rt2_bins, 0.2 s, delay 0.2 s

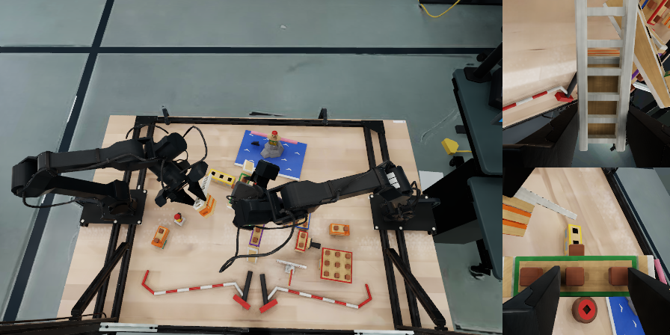R 2 44 241, 59 51 -62, 81 -38 45, 45. L -23 179 185, -44 -64 -63, 32 -76 56, 31. Camera -307 13 1034, 42 1 -91, 2 -100 0

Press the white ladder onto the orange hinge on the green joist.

0 128 128 128 128 128 128 255 137 126 133 123 140 141 255
